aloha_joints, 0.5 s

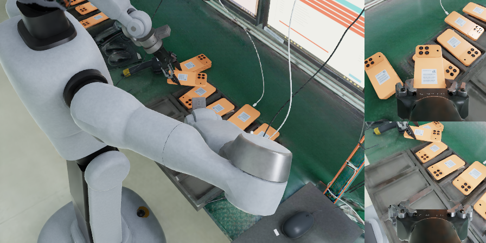R joints 44 25 -120 132 75 -20 10, 329 -132 122, 32 46 -83, 84 -54 3, 96. L joints -32 -30 104 -114 -95 23 -17, 463 164 93, 42 -32 -85, -65 -76 -3, 77. Camera -135 -705 1063, 37 53 -77, 82 -57 0
[-0.558, -0.523, 1.820, -1.982, -1.650, 0.408, -0.294, 0.76, 0.771, 0.439, -2.094, 2.297, 1.302, -0.351, 0.179, 0.94]

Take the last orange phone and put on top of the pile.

[-0.488, -0.525, 1.750, -1.944, -1.921, 0.268, -0.567, 0.35, 0.821, 0.098, -2.169, 2.398, 1.214, -0.430, 0.240, 0.94]
